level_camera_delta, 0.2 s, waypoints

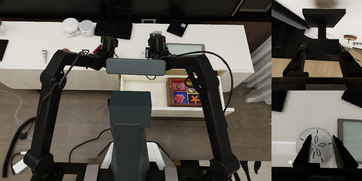R 106 846 554, 1 64 77, 100 -1 -1, 45. L -181 828 530, -36 63 69, -72 29 -63, 60. Camera 1069, 1 93 36, 100 -1 0

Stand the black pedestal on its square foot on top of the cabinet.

R487500505503500501501 L503500499497502503488
